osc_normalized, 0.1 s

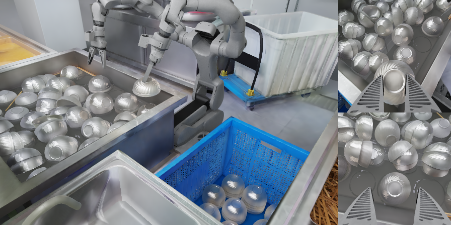R 541 -446 832, 30 5 -95, 17 -99 0, 119. L 555 24 908, 24 -32 -92, -81 -59 -1, 59. Camera 1341 890 1484, -61 -55 -56, -67 74 0

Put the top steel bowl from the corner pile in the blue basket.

[0.000, 0.000, 0.000, 0.000, 0.000, 0.000, -1.00, 0.253, 0.419, 0.004, -0.079, -0.050, 0.265, 0.24]
